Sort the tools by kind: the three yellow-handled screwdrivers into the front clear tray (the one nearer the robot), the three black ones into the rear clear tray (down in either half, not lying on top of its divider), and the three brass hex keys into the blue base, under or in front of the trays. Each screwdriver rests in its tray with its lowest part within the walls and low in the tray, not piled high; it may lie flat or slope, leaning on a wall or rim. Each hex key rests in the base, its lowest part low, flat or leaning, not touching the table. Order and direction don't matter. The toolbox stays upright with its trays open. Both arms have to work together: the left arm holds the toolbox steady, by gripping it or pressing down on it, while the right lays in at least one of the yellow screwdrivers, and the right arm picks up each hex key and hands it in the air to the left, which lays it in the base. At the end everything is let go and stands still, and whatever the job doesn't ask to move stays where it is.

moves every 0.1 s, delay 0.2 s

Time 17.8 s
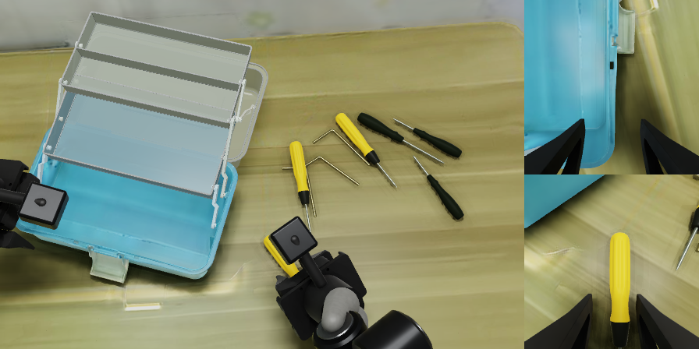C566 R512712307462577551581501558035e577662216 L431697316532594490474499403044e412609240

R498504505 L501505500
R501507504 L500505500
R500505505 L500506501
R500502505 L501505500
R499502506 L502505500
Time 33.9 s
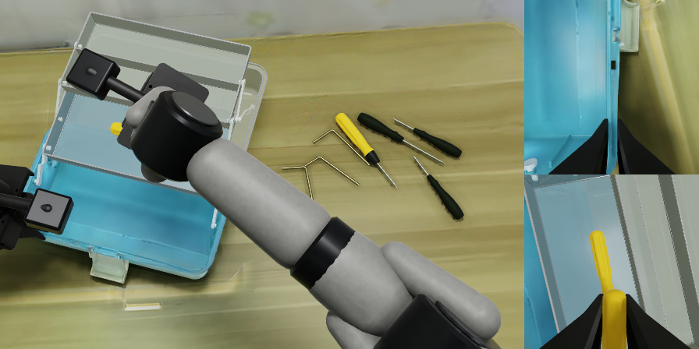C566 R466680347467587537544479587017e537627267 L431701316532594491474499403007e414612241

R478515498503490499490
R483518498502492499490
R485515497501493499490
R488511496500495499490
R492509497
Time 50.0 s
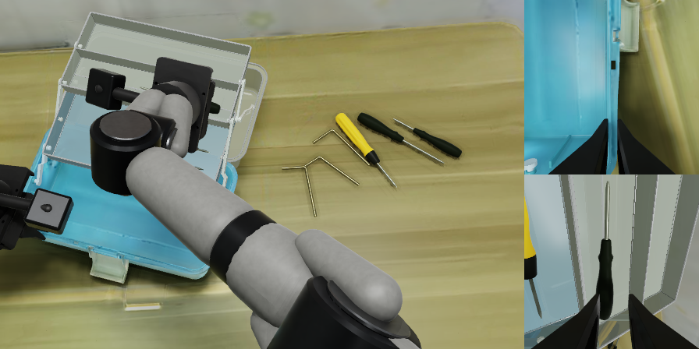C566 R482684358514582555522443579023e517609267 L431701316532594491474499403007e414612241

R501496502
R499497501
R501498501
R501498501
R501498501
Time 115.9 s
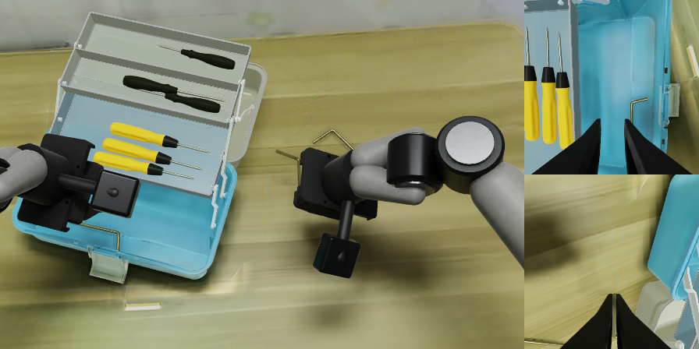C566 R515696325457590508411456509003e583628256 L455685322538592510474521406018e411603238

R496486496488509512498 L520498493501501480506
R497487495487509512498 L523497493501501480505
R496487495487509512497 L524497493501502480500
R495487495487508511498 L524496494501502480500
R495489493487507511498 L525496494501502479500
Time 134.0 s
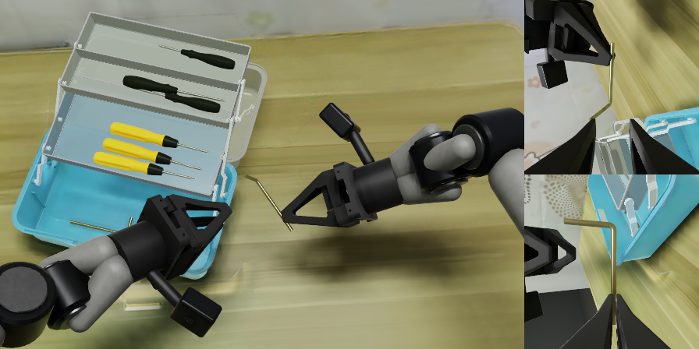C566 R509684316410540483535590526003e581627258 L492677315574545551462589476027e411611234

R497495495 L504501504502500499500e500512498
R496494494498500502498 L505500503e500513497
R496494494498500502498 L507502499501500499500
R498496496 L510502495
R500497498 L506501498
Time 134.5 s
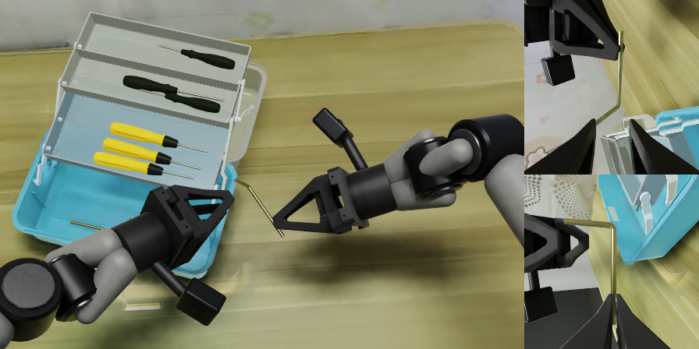C566 R506683314408536481531592524003e582628257 L493677318574541554464591480027e411615234

R501497499 L503500499
R501496499
R501496499
R501496499
hold
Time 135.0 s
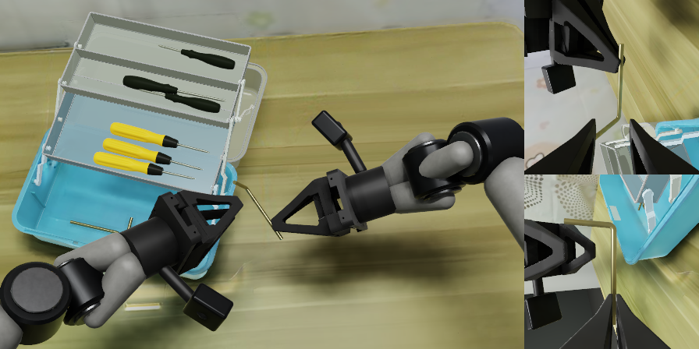C566 R506683313408535481531592523003e582628257 L495677317575540553465591480027e412616234

hold
hold
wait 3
L507505501501500500500
L512508503
L513509502
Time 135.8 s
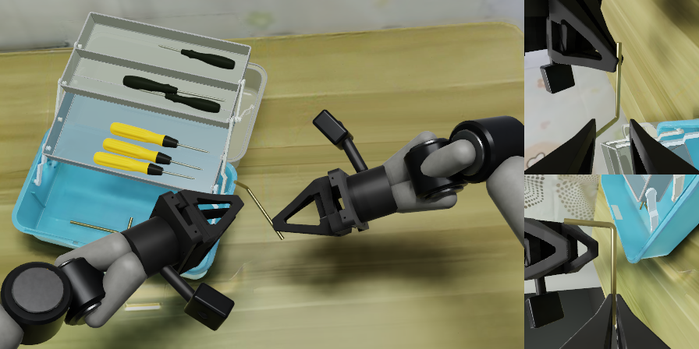C566 R506682313408535481531592523003e582628257 L496677318575540553464592481027e412617235

L507510504
L505509505
L504507505e505513500
L503506504499500500500e503512498
L503505502
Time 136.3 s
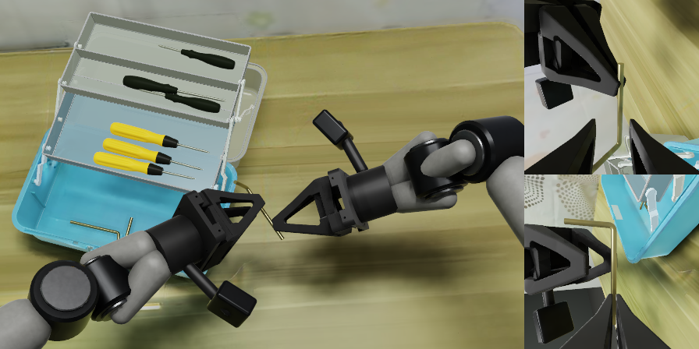C566 R506682313408535481531592523003e582628257 L502680319575539553465592482027e415621237

L506504499
L502505502
L501505503
L501504502
L500503501500501500473
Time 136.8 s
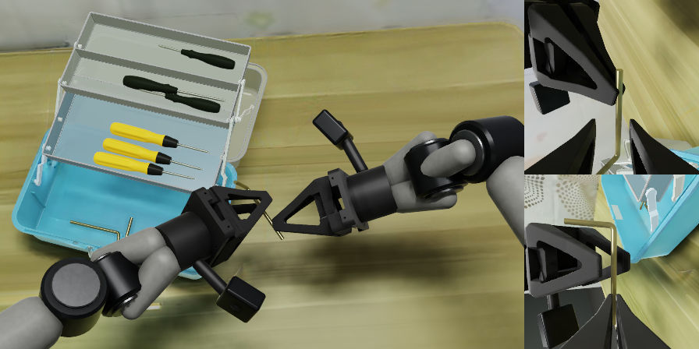C566 R506682313408535481531592523003e582628257 L504681321575539553465592481027e417625237

L498502501500501500473
L497502501499500500486
hold
hold
hold
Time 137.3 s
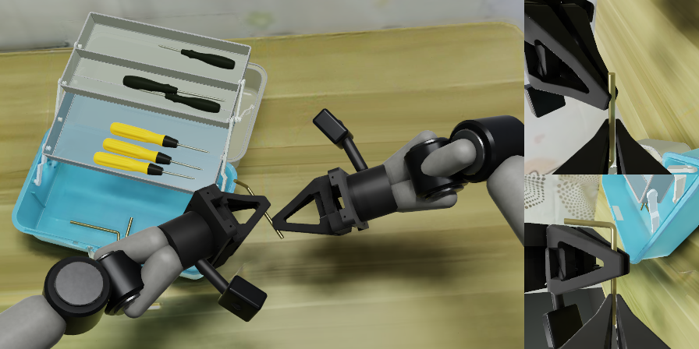C566 R506682313408535481530592523003e582628257 L504682321575540553465592481004e417625237

hold
hold
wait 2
R500501500500500500517
R500501500500500501517
R500500500500500500514
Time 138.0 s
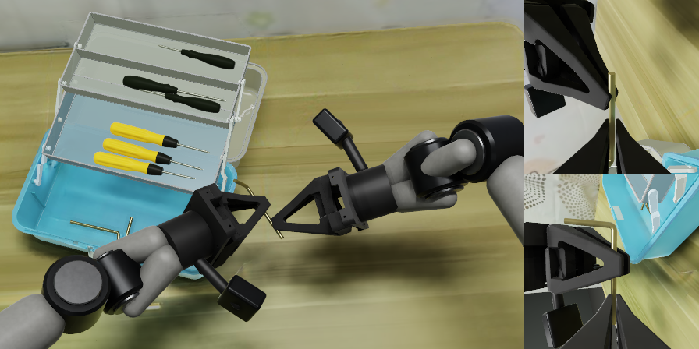C566 R506681313408535481530592523004e582628257 L504682321576540552465592481004e417625237

hold
hold
hold
hold
R506497502 L494498495
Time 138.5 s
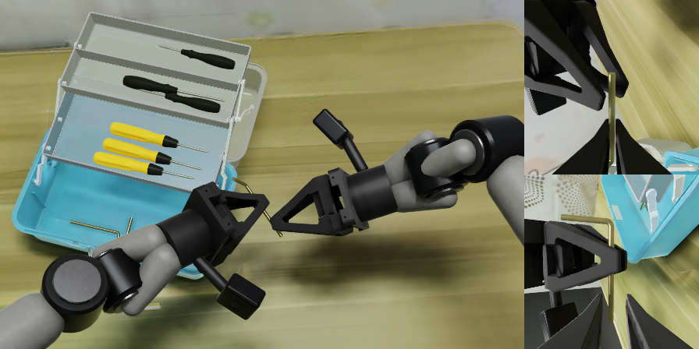C566 R506682313408535481531592523019e582628257 L504682321575540553465592481004e417625237

R513495503 L487494492
R523489508500500500518 L482495491495498503496
R531486514500500499518 L483497492490497505496
R522490511500500499511 L490498495493498504496
R517487515500500500515 L489499499493497505496
R518484519500500500514 L488503497489495507496
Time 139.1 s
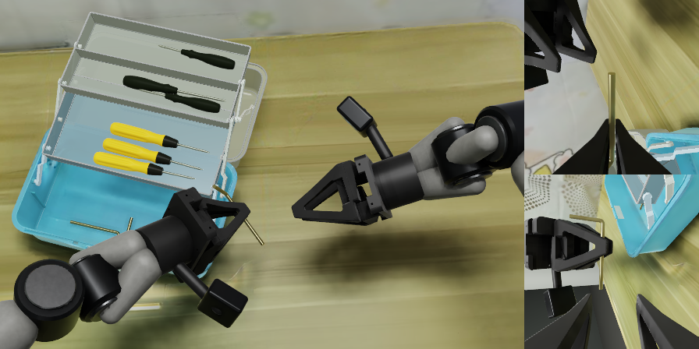C566 R514678316408534481530593523035e584623258 L497681318572546551462589473004e413620235

R515486518500500499509 L490502498491496506496
R507485515 L488501501491495506496
R505489513 L484504500487493508496
R504494508 L482504500486492509496
R499495504 L483504501487491509496
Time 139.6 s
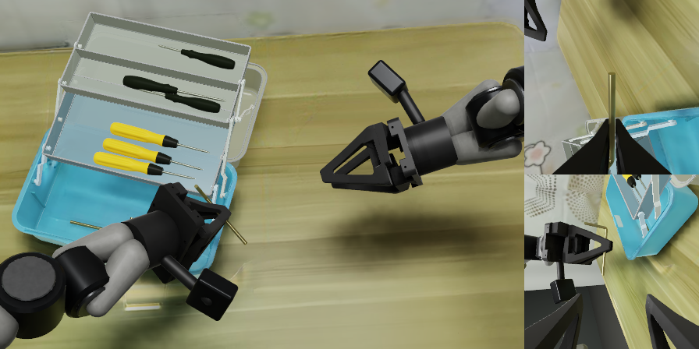C566 R521672324408535482530592523050e581616262 L492682318565560547458580457004e411615234

R496498500 L483507500487491510496
R497499500 L484507499487491510496
R498500500e498494502 L484506501488490510496
R497499500e498494502 L485506501489490510496
R499497502 L486508500489490510496
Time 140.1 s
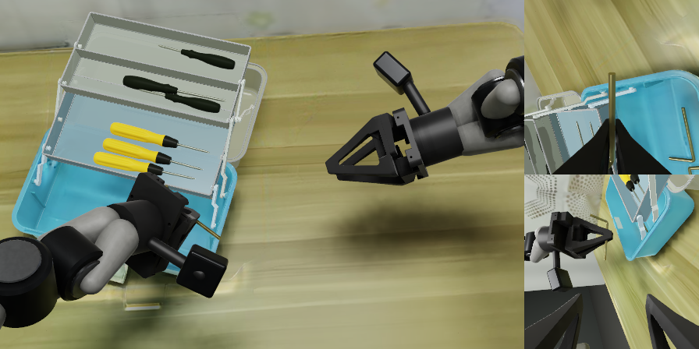C566 R523671325408535481531592522050e579614264 L481686318544581538456557430004e410609235

R500497502 L489508500489490510496
L488509501489490510496
L487510502490489511496
L487513502490488512496
L490514500491489512496
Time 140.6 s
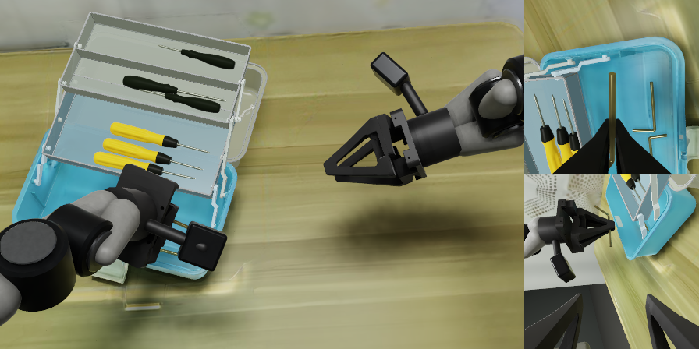C566 R522671325408535481531592522050e579613265 L474690318525593528462536415004e412608238

L495517502494491509496
R500502499 L497519503496493507496
L500524502497497504496
L502525500
L502524499
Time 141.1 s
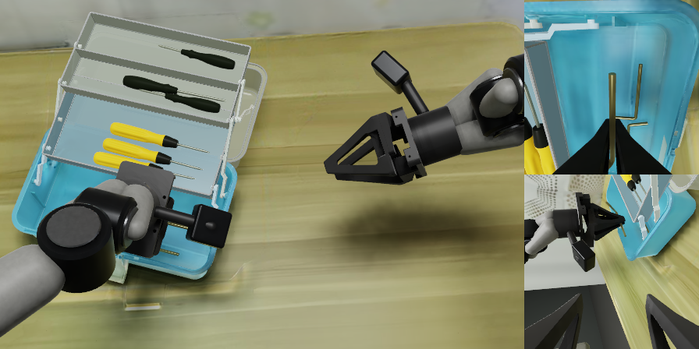C566 R522671326408535481531592523050e579612265 L468697320505598518475519405004e418611244

L503518500
L504510501
L503508501
L502508502
L502509502
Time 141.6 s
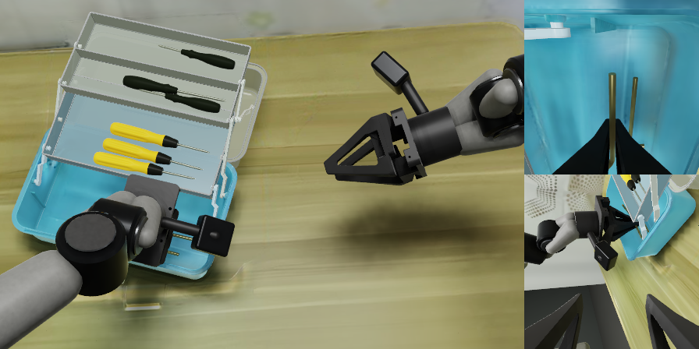C566 R522671326408535481531592523050e579612265 L468707319503599515475515404004e421617246

L502506502
L502504503
L502504504
L502504503
L502504503
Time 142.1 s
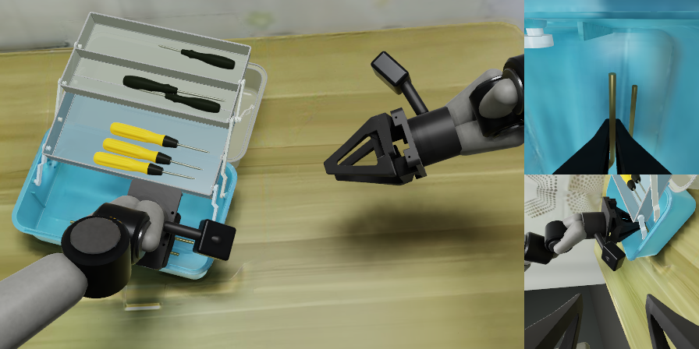C566 R522671326408535481531592523050e579612265 L468711319503599515475515404004e422619246

L502502503
L501500503502500500514
Re499495501 L502499503502500500510
Re499495501 L501499503501500500508
R500498501 L502499502
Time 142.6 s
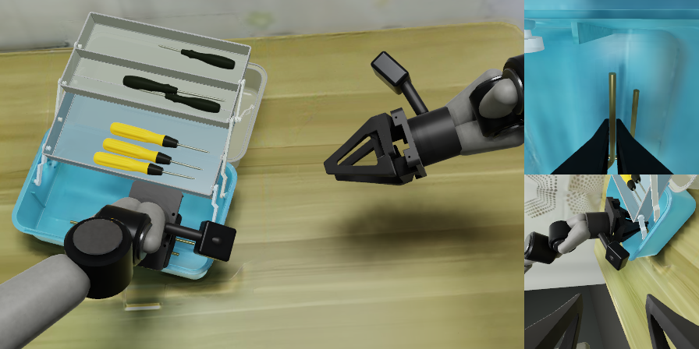C566 R522671325408535481531593522050e578612265 L468713319503599515475515404009e423620246

R500497502 L501499502
R500498501
hold
hold
hold
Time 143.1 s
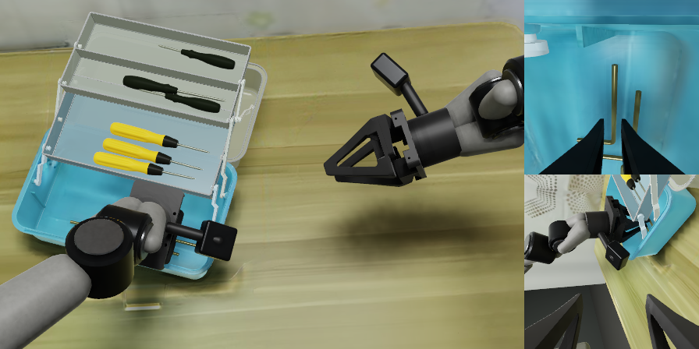C566 R522671325408535481530593522050e578612265 L468713319503599516475516405014e423620246

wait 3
L499491500
L499482499
L499467497
L496458495
L496452493499500501512
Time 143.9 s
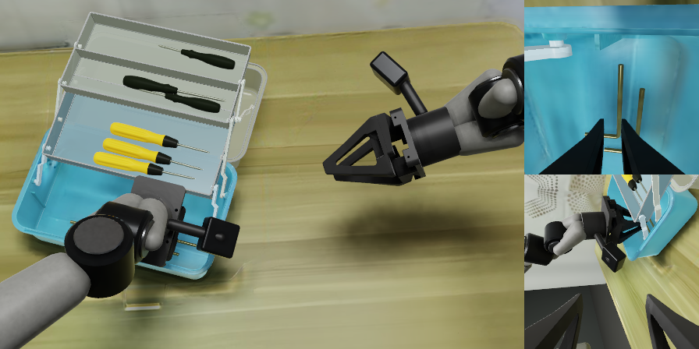C566 R522671325408535481530593522050e578611265 L469708320504598517475517405014e422618246

L495452491499500501512
L496462492499500500523
L495471494499500501517
L496487494498499501510
L498496495
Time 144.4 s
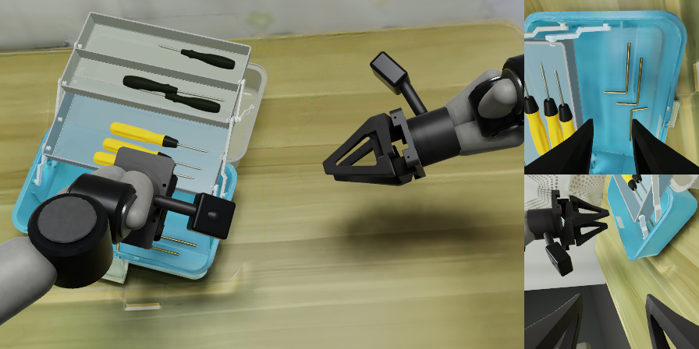C566 R522671325408535481530593522050e578611265 L469686319504598518474519405035e416606244

L499501495
L499502495
L499502495
L499502496
L500501497
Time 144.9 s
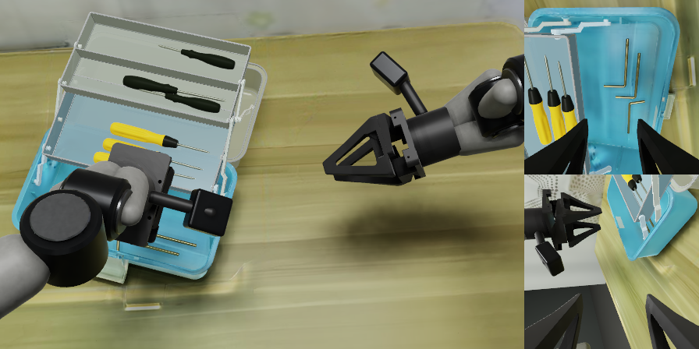C566 R522671325408535481530593522050e578611265 L468683319503598518475518405039e415603243

L500501498
hold
hold
hold
hold
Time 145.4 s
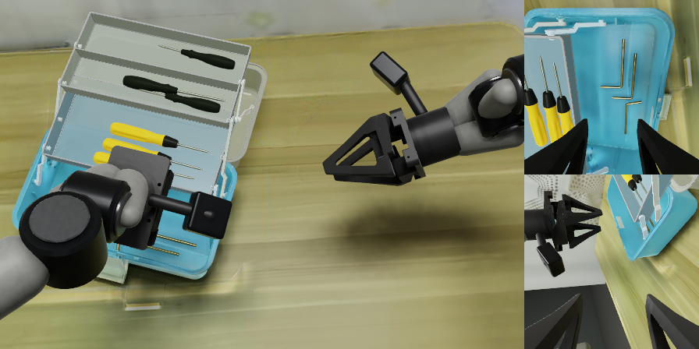C566 R522671325408535481530593522050e578611265 L468683318503599517475517405039e415603243

hold
hold
hold
hold
hold
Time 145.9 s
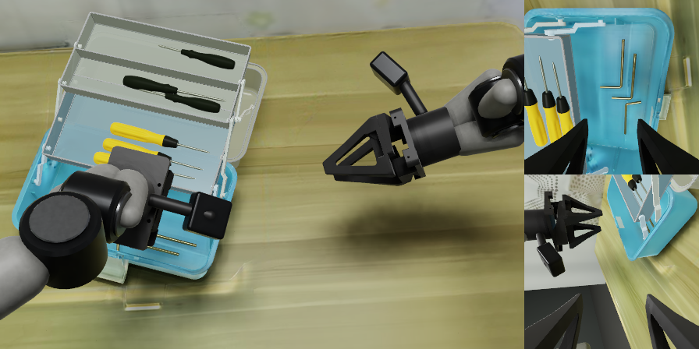C566 R522671325408535481530593522050e578611265 L468683318503599517475517405039e415603243

hold
hold
hold
hold
hold
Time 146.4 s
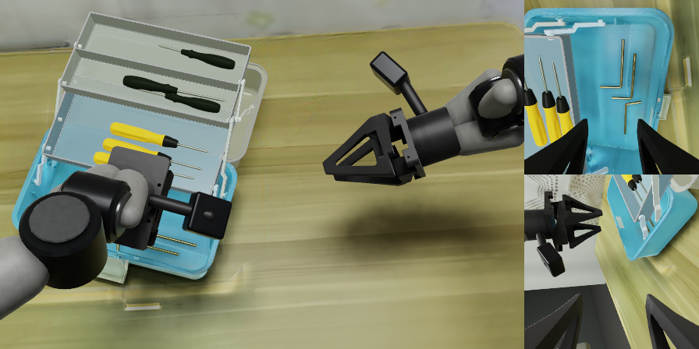C566 R522671325408535481530593522050e578611265 L468683318503599517475517405039e415603243

done
